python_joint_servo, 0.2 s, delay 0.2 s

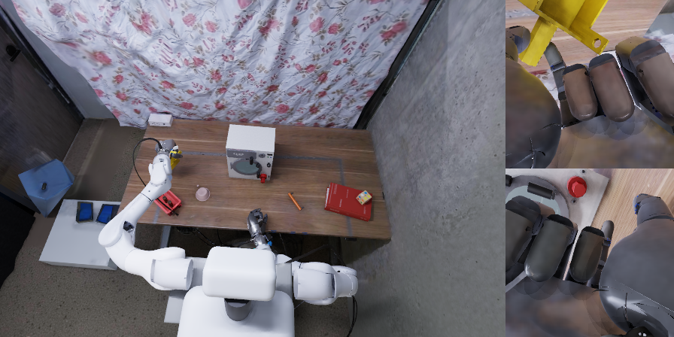R joints -47 -46 -80 -114 -151 -16 52, 411 -65 40, 83 -53 -17, -55 -80 -22, 31, tips -63 -141 232, -63 -183 231, -25 -141 141, -5 -144 132, 11 -151 128. L joints 31 67 32 -108 17 44 -19, 652 405 189, 15 -13 -98, 73 69 3, 15, tips -67 151 213, -68 179 218, -35 149 126, -21 153 116, -2 162 108. Camera -126 -21 1383, 52 2 -86, 7 -100 2
right.servo_j([-0.819, -0.806, -1.394, -1.996, -2.635, -0.279, 0.915])
right.gripper.move(0.031)
right.move_thumb(-0.063, -0.141, 0.232)
right.move_index(-0.063, -0.183, 0.231)
right.move_middle(-0.025, -0.141, 0.141)
right.move_ring(-0.005, -0.144, 0.132)
right.move_little(0.011, -0.151, 0.128)
left.servo_j([0.543, 1.169, 0.564, -1.880, 0.288, 0.759, -0.330])
left.gripper.move(0.015)
left.move_thumb(-0.067, 0.151, 0.213)
left.move_index(-0.068, 0.179, 0.218)
left.move_middle(-0.035, 0.149, 0.126)
left.move_ring(-0.021, 0.153, 0.116)
left.move_little(-0.002, 0.162, 0.108)

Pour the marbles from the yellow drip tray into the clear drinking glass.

right.gripper.move(0.030)
right.move_index(-0.063, -0.182, 0.231)
left.servo_j([0.899, 1.104, 0.164, -1.898, -0.007, 0.738, 0.018])
left.gripper.move(0.000)
left.move_middle(-0.035, 0.149, 0.125)
